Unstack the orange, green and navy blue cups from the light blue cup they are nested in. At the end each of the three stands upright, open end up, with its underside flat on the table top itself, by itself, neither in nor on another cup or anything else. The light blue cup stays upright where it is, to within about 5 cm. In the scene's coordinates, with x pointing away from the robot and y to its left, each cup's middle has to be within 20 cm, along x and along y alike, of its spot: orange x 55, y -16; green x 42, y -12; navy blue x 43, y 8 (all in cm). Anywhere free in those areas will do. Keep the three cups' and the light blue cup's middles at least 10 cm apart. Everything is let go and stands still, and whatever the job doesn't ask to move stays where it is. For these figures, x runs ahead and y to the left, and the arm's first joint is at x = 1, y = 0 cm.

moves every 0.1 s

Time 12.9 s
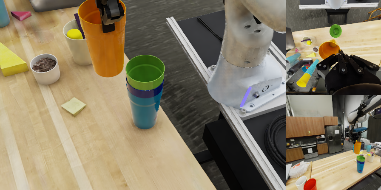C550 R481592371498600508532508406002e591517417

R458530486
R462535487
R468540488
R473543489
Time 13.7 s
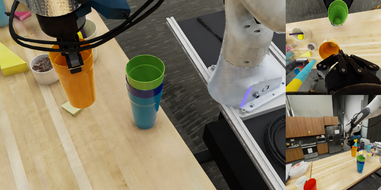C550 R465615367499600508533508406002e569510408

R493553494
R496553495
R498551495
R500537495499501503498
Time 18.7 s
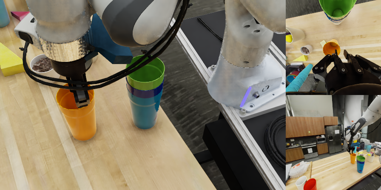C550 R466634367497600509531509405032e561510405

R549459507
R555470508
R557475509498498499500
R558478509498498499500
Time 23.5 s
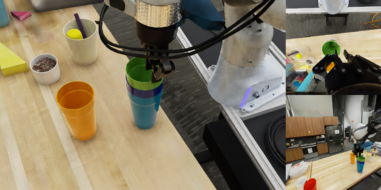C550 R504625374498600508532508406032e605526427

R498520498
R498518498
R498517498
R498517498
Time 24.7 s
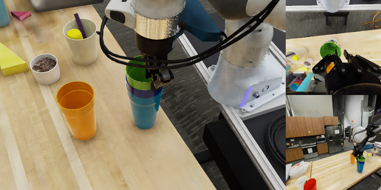C550 R504631374498600508533508406032e602524425

R499505499
R499505499
R499505499
R499505499
R499504499
R499504499
R499504499
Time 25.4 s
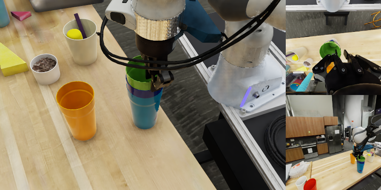C550 R504632374498600508533508406032e602524425

R499503499
R499503499
R499503499
R499503500
R500502500
R500502500
R499502500
R499502500
R499502500
R499502500
R499502500
R500502500500501501468
R500501500500501500468
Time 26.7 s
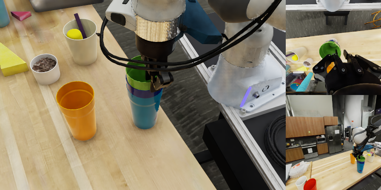C550 R503632374497600508533508406025e602523425

R500500500500500500470
R500499500500500500479
R500499500500500500488
hold
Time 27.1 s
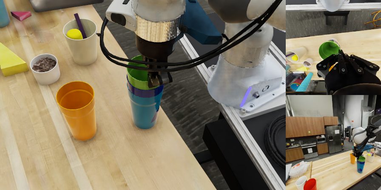C550 R503632374497600508532508406003e602523425

R500493500
R500486501
R501475501
R502464501
R502451502
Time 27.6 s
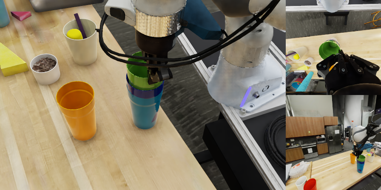C550 R503628373497600508532508406003e604525426

R503443503
R503433503
R502427505
R502427505
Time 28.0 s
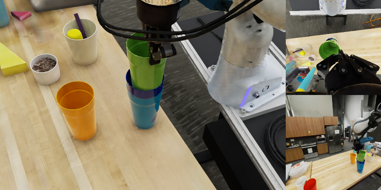C550 R504611372497600507532508405003e608529428

R501431507
R500452508
R499471509
R499486510
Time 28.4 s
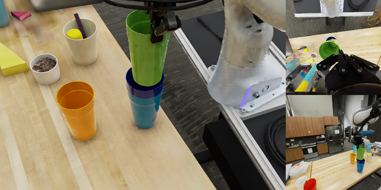C550 R504598371496600506531507405003e610530429

R499492511502498499497
R499493511502498499497
R499493511502498499497
R499493511502498499497
R499493511
R498493511
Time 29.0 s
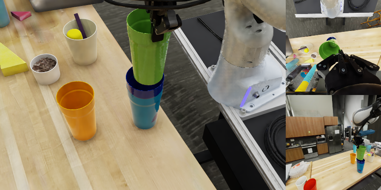C550 R505597372497600506532507405003e610530429

R498494509
R498495507
R498497505
R498497505
R498497505
R498497505
R498497505
R498497505
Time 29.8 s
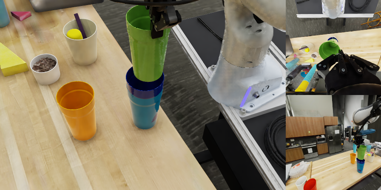C550 R504596373497600507533507406003e610530430

R499498504
R499499503
hold
hold
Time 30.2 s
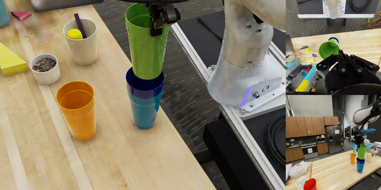C550 R504596374497600507533508406003e610530429

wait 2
R489499509
R478499517
R468500525
R461502527
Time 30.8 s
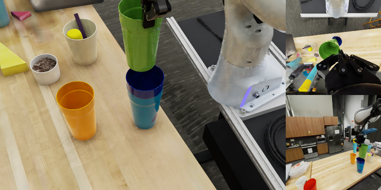C550 R500595380497600508533509406003e609529428

R457503526
R466504516
R466509514
R465515515
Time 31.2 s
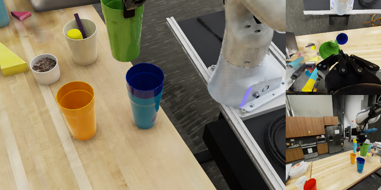C550 R490596388497600508532508406003e605525425

R461519519
R469517514
R471524512
R473530510
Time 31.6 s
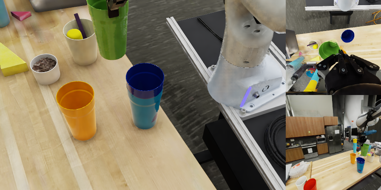C550 R482601394498600508532508406003e598521422

R472537512
R478533508
R483538506
R485543504
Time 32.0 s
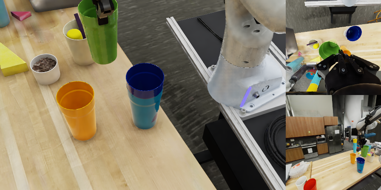C550 R476610398498600508532508406003e591517420

R486549504
R490541502
R492543500
R493545499
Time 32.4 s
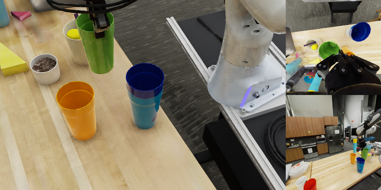C550 R473621400498600508532508406003e585514418

R494550498
R496542498
R498540498
R498536497
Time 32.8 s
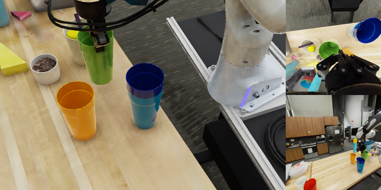C550 R472632401499600508533508406003e577512416

R498533496
R499531496
R500526496
R500522496
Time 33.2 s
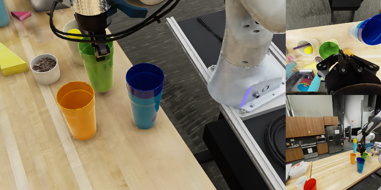C550 R472639401499600508534508406003e572511414

R500519496
R500517496
R501516496
R501516496
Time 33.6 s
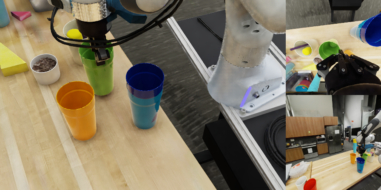C550 R472643401499600508534508406003e568511413

R501516496
R501513496
R502510496
R502507496
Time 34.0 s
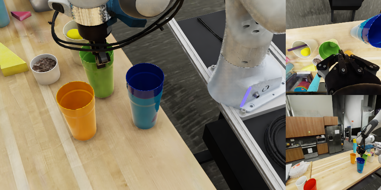C550 R472645401499600508534508406003e566510413

R502506496
R501505496
R501505496
R502505496
R502505496
R502505496
R502505496
R502505496
R502505496
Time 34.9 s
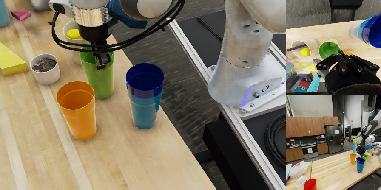C550 R472646401498600508534508406003e566510413

R502503497
R501502497
R501502497
R501502497
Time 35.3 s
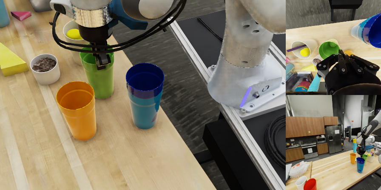C550 R472646401498600508533508406003e566510413

R501502497500501500529
R501501497500501500529
R502501497500501500528
R501500498500500500519
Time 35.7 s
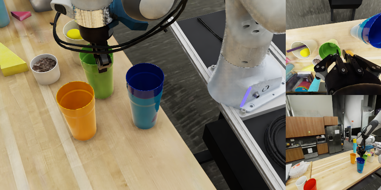C550 R472646400498600508533508406025e566510413

R500488498500500500511
R500476498
R506459492
R514444487
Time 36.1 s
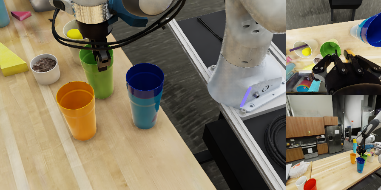C550 R472642401498600508532509406032e570511414

R525447477
R535456468
R541468464
R545480462
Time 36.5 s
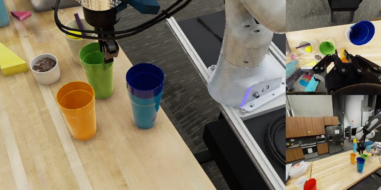C550 R478630394497599510533510406032e584514417

R547487462
R547490463
R546493465
R542495469
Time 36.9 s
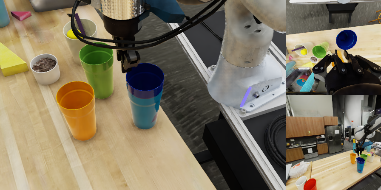C550 R489629385497599509533510406032e593518421

R538496473
R533497477
R526497482
R523497484
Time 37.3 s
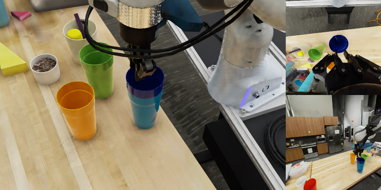C550 R496629379496599509533510406032e598521425

R520498486
R520498486
R519499487
R519498487
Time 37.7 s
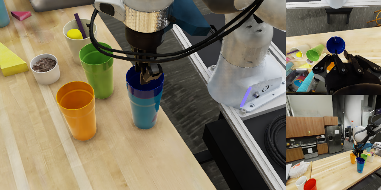C550 R498629377496600509533510406032e599522426

R518498487
R518498487
R516498489
R514497491
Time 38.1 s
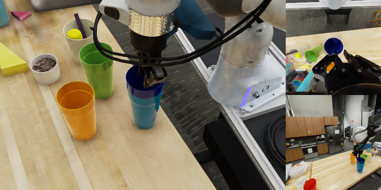C550 R500630375495600509533510406032e600523427

R513497493
R512496494
R511496494
R511496494
R511497494
R511497494
R511497494
R511496494
R511496494
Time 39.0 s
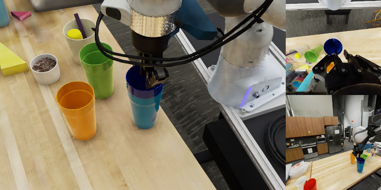C550 R501630375496600509532509406032e600523427

R509496494
R508497495
R507497495
R507498496
R507498496
R507498496
R507498496
